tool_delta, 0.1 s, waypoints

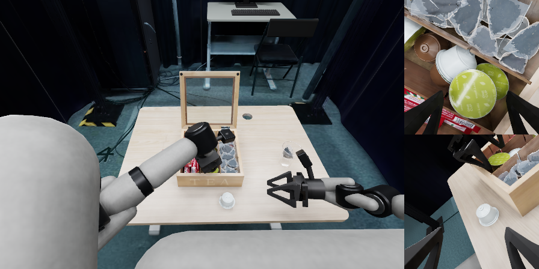R 203 536 301, -95 25 19, 30 57 76, 66. L 19 567 416, 21 96 19, 46 7 -88, 66. Base. Camera 653, 0 72 70, 100 0 0

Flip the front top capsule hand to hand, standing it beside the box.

R500500500500500500501 L503500509501501499501 B500500500
